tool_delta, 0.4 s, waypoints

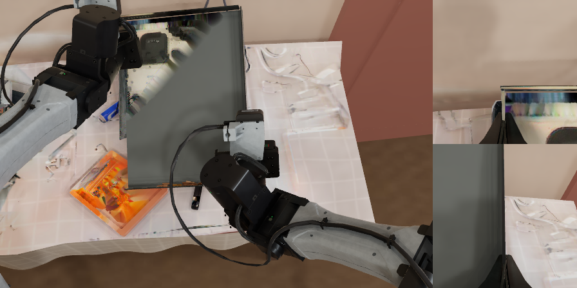R 67 732 327, 5 35 94, 99 -15 1, 2. L -164 704 503, 6 55 83, 99 -14 2, 2. Camera 859, 2 93 38, 100 -2 0

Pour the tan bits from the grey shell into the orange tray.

R496508499491492490498 L476511523490491496498
